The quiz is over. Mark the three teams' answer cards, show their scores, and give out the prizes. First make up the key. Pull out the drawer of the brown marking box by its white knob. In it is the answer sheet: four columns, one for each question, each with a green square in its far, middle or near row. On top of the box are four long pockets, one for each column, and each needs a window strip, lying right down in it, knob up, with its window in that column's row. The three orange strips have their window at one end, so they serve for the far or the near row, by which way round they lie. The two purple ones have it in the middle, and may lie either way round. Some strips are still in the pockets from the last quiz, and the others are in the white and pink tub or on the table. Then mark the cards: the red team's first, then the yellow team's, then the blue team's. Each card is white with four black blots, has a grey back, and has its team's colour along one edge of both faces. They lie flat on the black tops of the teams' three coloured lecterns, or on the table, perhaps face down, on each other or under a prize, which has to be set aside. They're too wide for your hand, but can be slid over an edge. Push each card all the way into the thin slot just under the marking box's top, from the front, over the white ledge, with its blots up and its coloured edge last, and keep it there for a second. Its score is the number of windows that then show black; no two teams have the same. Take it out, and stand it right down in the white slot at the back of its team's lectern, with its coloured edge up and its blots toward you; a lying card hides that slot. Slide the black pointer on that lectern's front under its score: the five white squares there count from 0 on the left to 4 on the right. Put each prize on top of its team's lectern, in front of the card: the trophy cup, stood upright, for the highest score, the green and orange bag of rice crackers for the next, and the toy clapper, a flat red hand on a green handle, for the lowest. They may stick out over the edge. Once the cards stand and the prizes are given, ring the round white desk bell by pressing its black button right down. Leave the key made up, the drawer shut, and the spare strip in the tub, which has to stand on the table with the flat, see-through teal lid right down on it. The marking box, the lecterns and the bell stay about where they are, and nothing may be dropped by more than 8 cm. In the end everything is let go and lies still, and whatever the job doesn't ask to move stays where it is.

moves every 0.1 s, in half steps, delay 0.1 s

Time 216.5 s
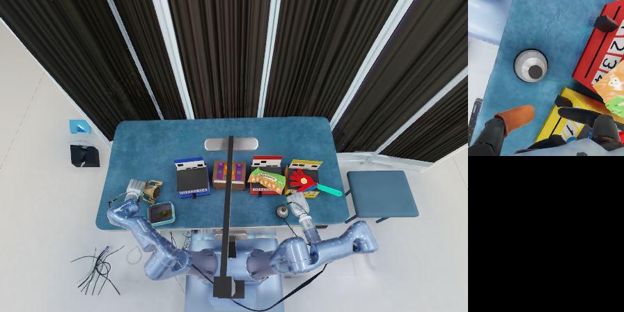C563 R566810340490597524462474589025e611732283 L362840359494598482505518598096e395735312

L500498503
L499498504
L499498504
hold
hold
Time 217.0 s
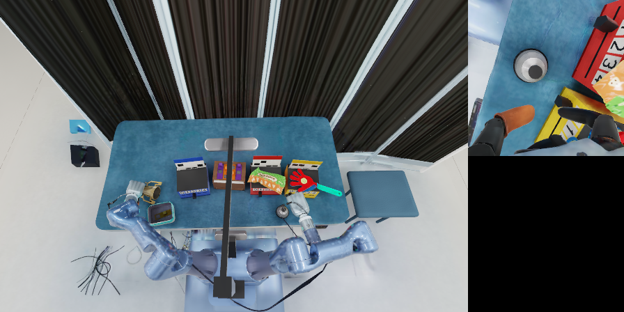C563 R566810340490597524462474589025e611732283 L362839360493598482505518598096e395735311

hold
hold
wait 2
L497502520505504507483
L493502541512510514483
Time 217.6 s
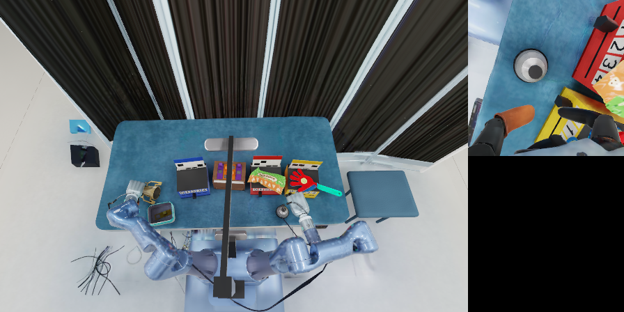C563 R566810340490597524462474589025e611732283 L362839361491598484506517598094e395737311

L497504543514514518472
L497506533514514521481
L499506527514514521474
L500504526515512520482
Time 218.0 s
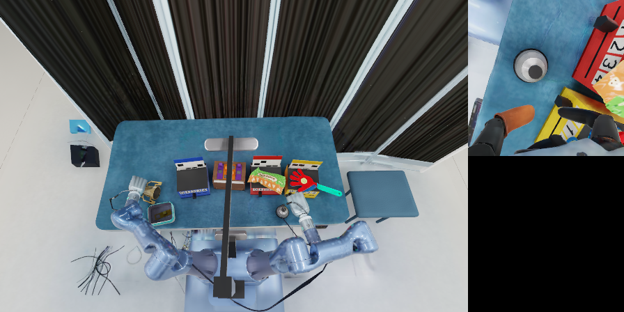C563 R566810340490597524462474589025e611732283 L360840370473596497515507599048e396744309

L500502516509508512460
L502502504503502502460
L499500502502500501482
L497500500500500500486
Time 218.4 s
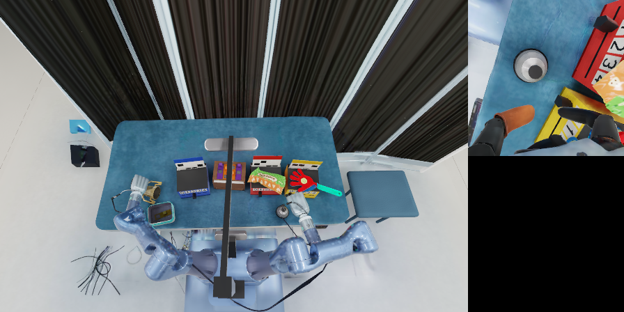C563 R566810340490597524462474589025e611732283 L361840371471596500517505598019e397747308

L498500499499500502486
L500498500499500502486
hold
hold
